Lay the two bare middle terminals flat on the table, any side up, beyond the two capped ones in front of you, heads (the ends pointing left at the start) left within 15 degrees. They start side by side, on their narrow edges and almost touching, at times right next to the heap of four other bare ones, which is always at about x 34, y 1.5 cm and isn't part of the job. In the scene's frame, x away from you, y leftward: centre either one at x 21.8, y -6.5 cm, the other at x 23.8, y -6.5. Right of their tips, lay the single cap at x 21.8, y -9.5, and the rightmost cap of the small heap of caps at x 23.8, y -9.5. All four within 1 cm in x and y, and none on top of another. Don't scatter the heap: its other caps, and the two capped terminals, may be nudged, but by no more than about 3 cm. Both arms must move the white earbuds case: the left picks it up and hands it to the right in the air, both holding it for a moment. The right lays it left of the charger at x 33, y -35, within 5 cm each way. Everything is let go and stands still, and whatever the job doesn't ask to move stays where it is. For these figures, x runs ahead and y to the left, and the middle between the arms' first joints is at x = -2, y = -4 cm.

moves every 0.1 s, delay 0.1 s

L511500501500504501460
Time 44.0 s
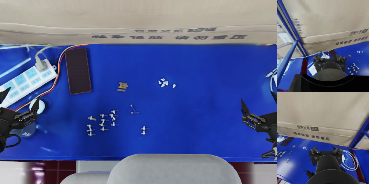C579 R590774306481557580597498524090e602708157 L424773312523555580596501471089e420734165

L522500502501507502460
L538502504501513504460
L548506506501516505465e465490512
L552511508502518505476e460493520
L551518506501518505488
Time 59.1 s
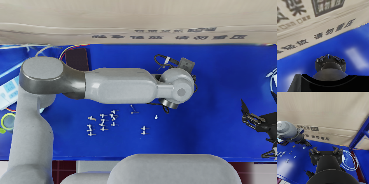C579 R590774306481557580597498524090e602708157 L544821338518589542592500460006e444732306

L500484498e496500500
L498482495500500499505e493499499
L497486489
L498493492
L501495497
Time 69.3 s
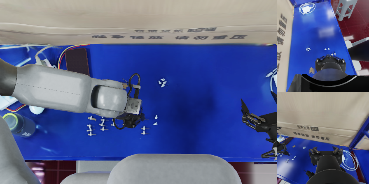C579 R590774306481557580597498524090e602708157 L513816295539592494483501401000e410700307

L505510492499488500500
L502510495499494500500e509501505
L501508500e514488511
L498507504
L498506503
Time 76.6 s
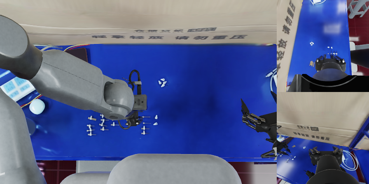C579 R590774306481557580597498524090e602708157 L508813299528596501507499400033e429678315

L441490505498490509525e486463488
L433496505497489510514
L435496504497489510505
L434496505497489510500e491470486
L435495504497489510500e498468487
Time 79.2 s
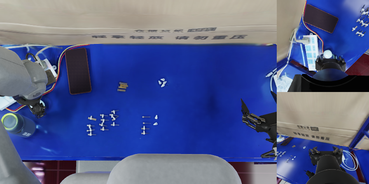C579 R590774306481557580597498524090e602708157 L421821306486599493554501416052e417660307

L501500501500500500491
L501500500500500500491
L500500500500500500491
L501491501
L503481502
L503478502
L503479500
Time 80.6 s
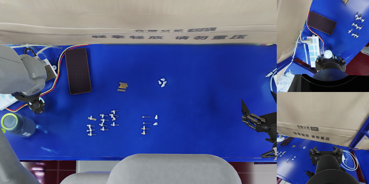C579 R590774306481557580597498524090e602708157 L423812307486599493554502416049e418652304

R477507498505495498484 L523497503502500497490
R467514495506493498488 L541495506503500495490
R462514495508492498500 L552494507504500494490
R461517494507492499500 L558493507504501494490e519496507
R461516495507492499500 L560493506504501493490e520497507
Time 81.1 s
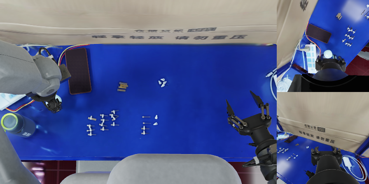C579 R577778306475548584593489535074e601709157 L440810309493600497555501416049e420651305

R461515496507492498500 L561492506505501493490
R460515496508492498500 L560493505504500493490
R460514496508492498500 L561493505504500493490
R461515495507492498500 L561493507505500493490
R461514496508491498500 L562493506504501493490e504514508
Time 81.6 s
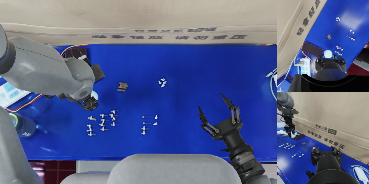C579 R559784305465538585587479545074e601715159 L467806311504600504555501417049e429651308

R461514497508492498500 L561493506504501493490e501519509
R462514497508492498500 L562493507504500492490
R461513498508492499500 L561492507504500493490
R462514498508492498500 L558492508505500493490
R462513498509492498500e475528503 L555493508505500493490e504526510
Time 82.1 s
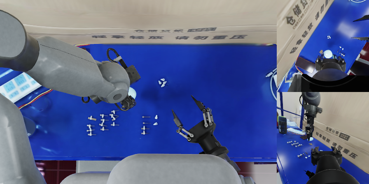C579 R537791303452527584576466555074e598727163 L501802313517598512555501416049e435658312

R468511498507493498500e470524499 L541495506503499495490e495529508
R475511500505496499500 L531497503501499496490
R487504501503498500500 L515498503
R496502501 L505499502e498506501
Re495501499 L501500502e496505500
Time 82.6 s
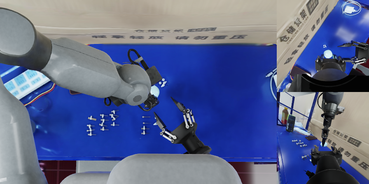C579 R525796303445520581570458558074e589736164 L517800315523596515555500417049e438665315

L501500502
L501500502
L501500502
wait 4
R493503507
R486505514
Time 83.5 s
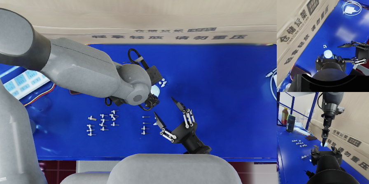C579 R525796303445520581570458558074e588737164 L517800315523596515555500417049e437666315

R483504517
R484504517e479519508
R487503514e480516506
R492502513
R492502511
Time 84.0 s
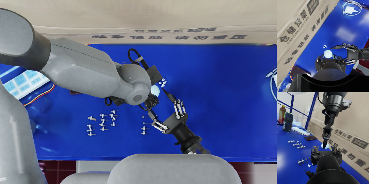C579 R518798311445520581570458558074e581745168 L517800315523596515555500417049e437666315

R491502511
R494501507500500500467
R497500502500500500467
R499500500500500500477
R499500499500500500492
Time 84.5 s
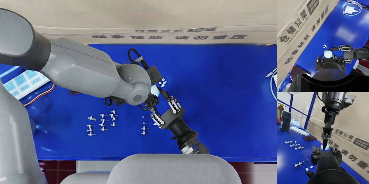C579 R516799314445520581570458558049e579748171 L517800315523596515555500417049e437666315

R499500499500500500492
R499500499500500500492
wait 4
L500500500500500500515
L500500500500500500515
L500500500500500500512
hold
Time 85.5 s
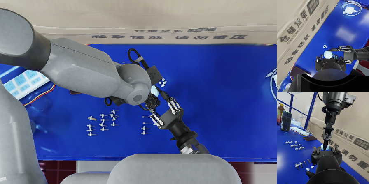C579 R516799314445520581570458558049e579748171 L517800315523596515555500417061e437666315

hold
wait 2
L498492499
L496483498
L491477496
L488475494e479485490
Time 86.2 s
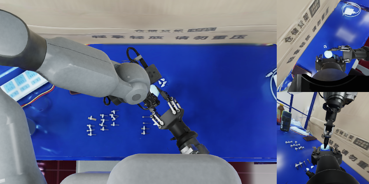C579 R516799314445520581570458558049e579748171 L516796315523596516556500417063e434663314

R512502502498502502490 L482475493e475483486
R524504503497503504490 L478475493
R541509504495505505490 L480481494
R552513504493507506490 L485486495
R557513504493508506490 L492493496e503482493
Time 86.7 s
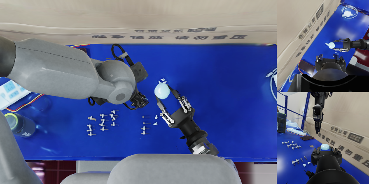C579 R528801315448520583576467555049e582747170 L507784314523596516556500417063e423654307

R558513504493508506490 L497498498e511484497
R558513504493508506490 L498501498
R558513505493507506490 L499501498
R558514505492507506490 L500501498
R559513505492508506490 L500501498
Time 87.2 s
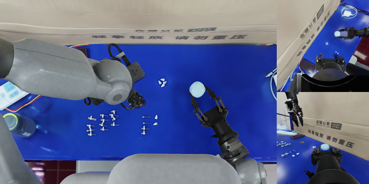C579 R556806317457524587587485547049e590743171 L506783313523596516555500417063e424650306

R558512504493508506490 L500500498e507493499
R557512504493507505490 Le508492499
R544515504494505504490
R532515504496504503490
R516518502498502501490
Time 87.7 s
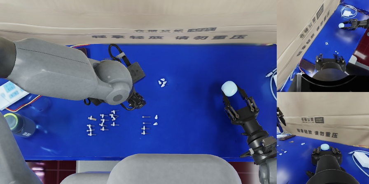C579 R580811319465530589593498538049e596742173 L506783313523596516555500417063e426648305

R506518500
R500516499
R499512499
R499507500
R499503500
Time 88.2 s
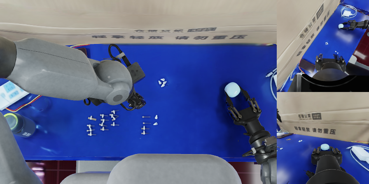C579 R584818319466531589593500536049e596745176 L506783313523596515555500417063e426648305

hold
hold
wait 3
R500500499500500500516
R500500500500500500516
R500500500500500500512
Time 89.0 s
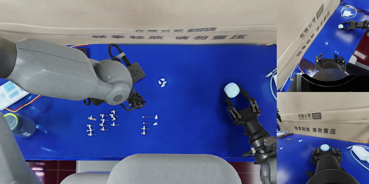C579 R584819319466531589593500536056e596745176 L506783313523596515555500417063e426648305

hold
hold
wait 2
R503496493
R506491486
R508486483
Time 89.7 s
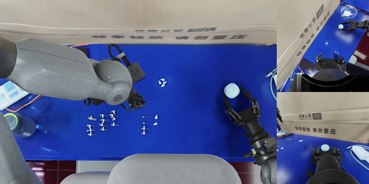C579 R584818317466531589593500536063e596743175 L506783313523596515555500417063e426648305

R508484483
R509478481
R510474479
R508477483
R506481487
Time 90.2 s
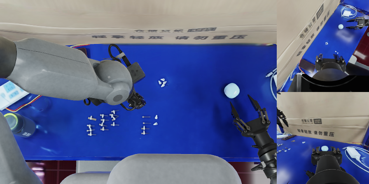C579 R588808308466530589593500536063e597734167 L506783313523596515555500417063e426648305

R503489493
R502496498
R501499500
hold
hold
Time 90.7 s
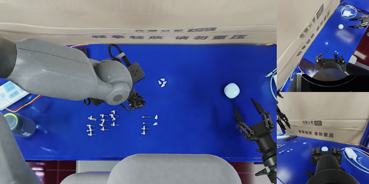C579 R589805306466531589593500536063e597730164 L506783313523596515555500417063e426648305

hold
hold
hold
hold
hold
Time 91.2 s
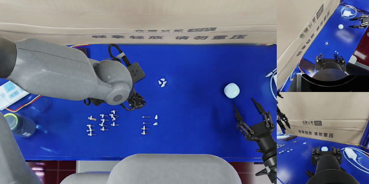C579 R589804306466531589593500536063e597729164 L506783313523596515555500417063e426648305

hold
hold
hold
hold
hold
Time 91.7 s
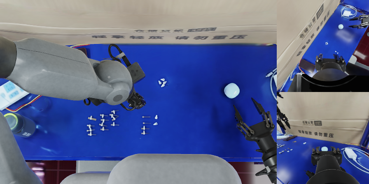C579 R589804306466531589593500536063e597729164 L506783313523596515555500417063e426648305

done
